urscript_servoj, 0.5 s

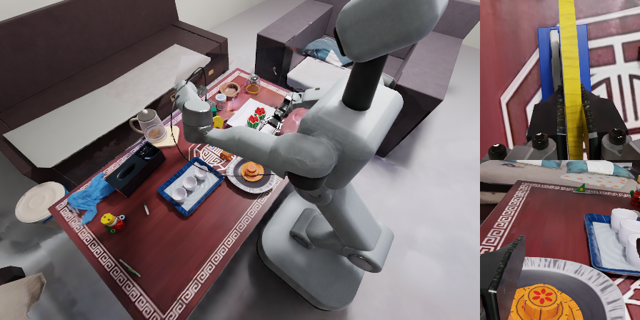R joints -54 36 -7 85 45 31 -71, 319 -92 213, -3 99 -10, 99 5 13, 67. L joints -23 -79 82 -43 -44 17 61, 625 -3 163, -2 -33 -94, -100 4 0, 8. Camera -49 535 1035, 36 -43 -83, -76 -65 0
servoj([-0.9381, 0.6290, -0.1195, 1.4870, 0.7899, 0.5364, -1.2459]) # right
rq_move(84) # right
servoj([-0.4031, -1.3857, 1.4227, -0.7552, -0.7673, 0.3050, 1.0586]) # left
rq_move(235) # left

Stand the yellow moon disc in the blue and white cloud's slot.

rq_move(82) # right
servoj([-0.3672, -1.3885, 1.3736, -0.7347, -0.7132, 0.3024, 1.0651]) # left
rq_move(255) # left
